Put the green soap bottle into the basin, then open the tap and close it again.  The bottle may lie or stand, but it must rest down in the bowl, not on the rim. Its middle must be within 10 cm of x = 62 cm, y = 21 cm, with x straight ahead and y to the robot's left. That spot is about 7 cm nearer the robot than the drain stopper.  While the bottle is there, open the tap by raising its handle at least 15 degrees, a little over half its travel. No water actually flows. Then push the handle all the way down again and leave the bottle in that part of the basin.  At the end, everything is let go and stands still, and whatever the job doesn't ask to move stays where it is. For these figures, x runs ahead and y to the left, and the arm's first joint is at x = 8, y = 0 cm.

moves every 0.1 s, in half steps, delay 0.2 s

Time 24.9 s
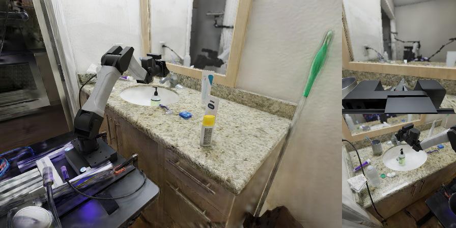C527 R493563536557486581582501443025

R494506492501500492490
R494506492501500492490
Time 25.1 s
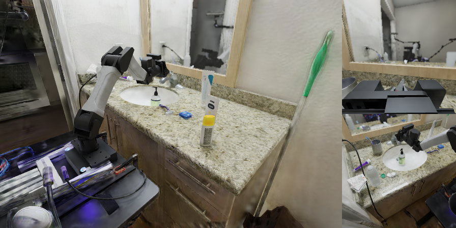C527 R493563536557486581582501443025

R494506492500500493490
R494508492500500493490
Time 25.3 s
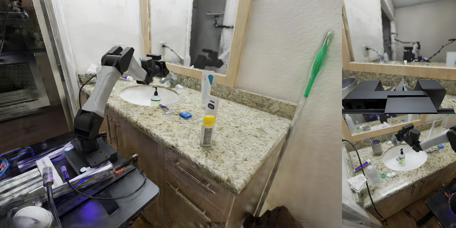C527 R493563536556485581582501443025

R494508492498500494490
R494506492498500494490
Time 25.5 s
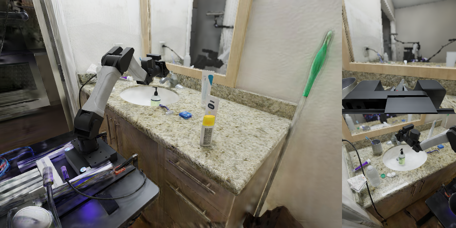C527 R493563536556485581582501443025

R494508492498500494490
R494508492498500494490
R494508492498500494490
R494508492498500494490
R494506492498500494540
R494504492498500494540
R491500491499500496540
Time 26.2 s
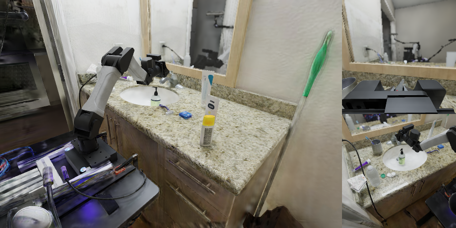C527 R493563536556485581582500443034

R494488492502502496518
R481470474
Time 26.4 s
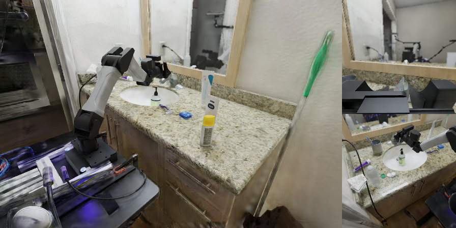C527 R493565535555486582583498444072

R467458455
R461442432506502498500
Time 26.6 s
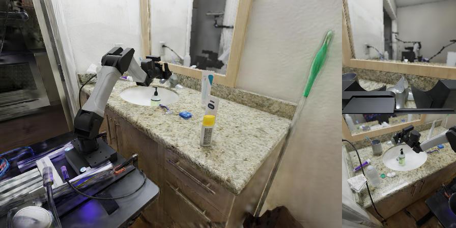C527 R493566535555486582583497444073

R465396421515504497500
R474368447523504494500
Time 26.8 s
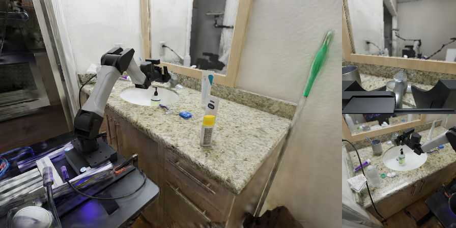C527 R490574529555494583583495444073

R474358450527504493500
R492376441523504494500
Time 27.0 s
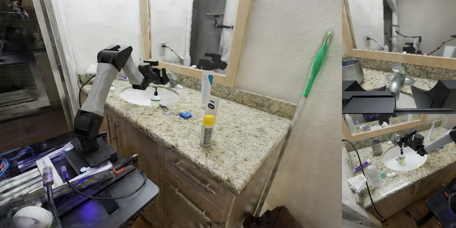C527 R488570524555494583583495444073

R505402422515504497500
R520410419513502498500
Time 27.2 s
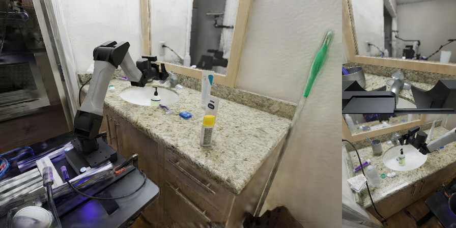C527 R487562520555489583583496444073

R532408418515502497500
R535410423515504497500
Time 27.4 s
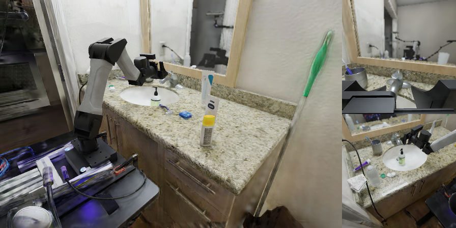C527 R487560515555490583583496445073

R526418437513502498500
R511428450513500501500
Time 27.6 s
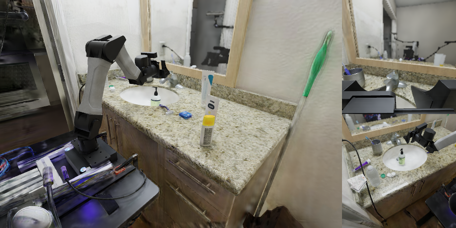C527 R492556509556488582582495443073

R504438460511498502500
R503448463508498501500
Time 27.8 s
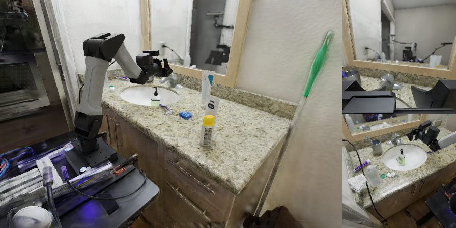C527 R494553505556486582582495443073

R504454468508500501500
R502458469507500503500
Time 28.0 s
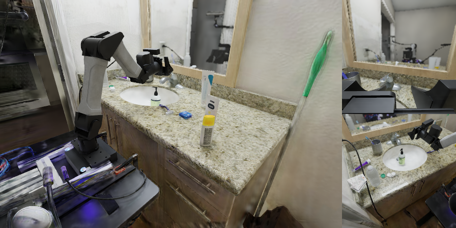C527 R495551503555485582583496444073

R502460472507502503500
R502458472507502503500
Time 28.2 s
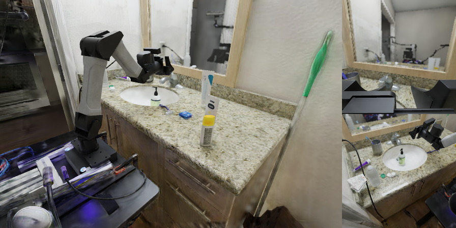C527 R496550502555485582583495444073

R502458472507502503500
R502460472506502505500
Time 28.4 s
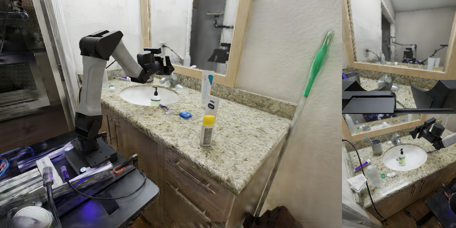C527 R496550501555485582583495444073

R500464476506502505500
R496468481505502504500
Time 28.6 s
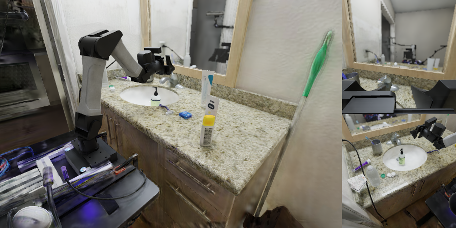C527 R497549500555484582583496444073

R494474485504502505500
R494476485504502505500
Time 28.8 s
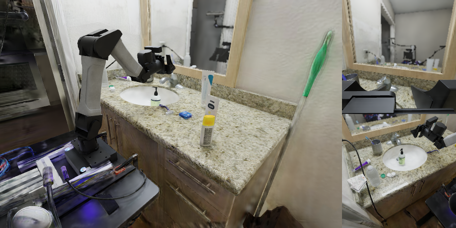C527 R497548499555484582583496444073

R494474485504502505500
R494476485504502505500
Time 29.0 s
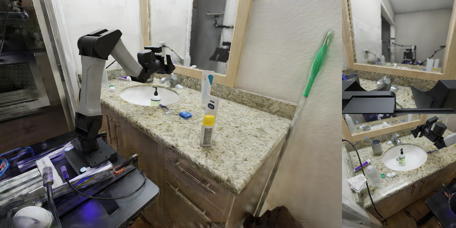C527 R497548499555484582583496444073

R496476488
R500484493
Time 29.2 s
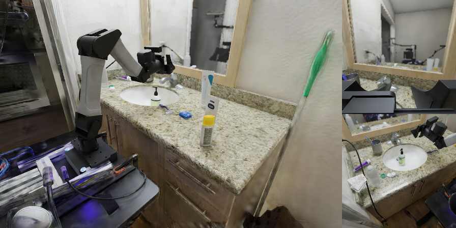C527 R496547498555484582583497444073

R502500496
R503510498
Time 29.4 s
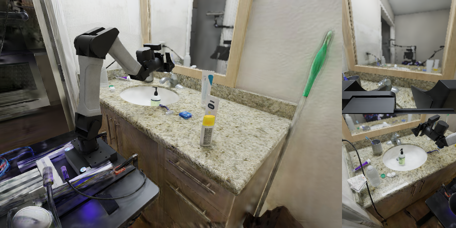C527 R496543497554482582583498444073

R503508498
R503506498
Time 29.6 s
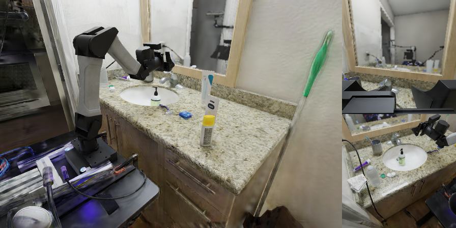C527 R496544497554483582583498444073

R503502498
hold
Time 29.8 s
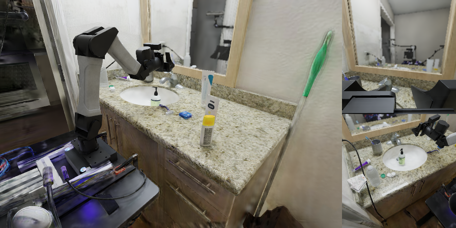C527 R496544497555484582583498444073

hold
hold
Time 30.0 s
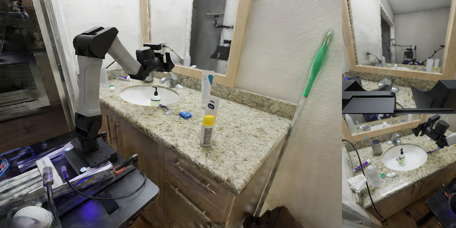C527 R496545497555484582583499444073

hold
hold
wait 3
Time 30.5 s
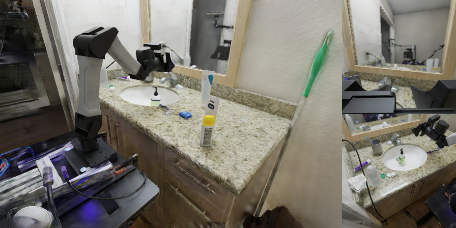C527 R496545497555484582583499444073

hold
hold
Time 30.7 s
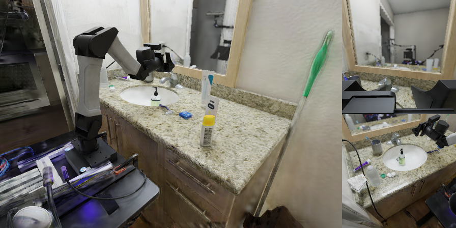C527 R496545497555484582583499444073

hold
hold
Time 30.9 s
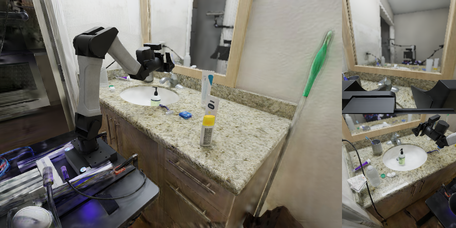C527 R496545497555484582583499444073

hold
hold
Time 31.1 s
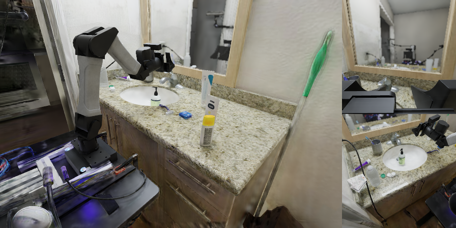C527 R496545497555484582583499444073

done
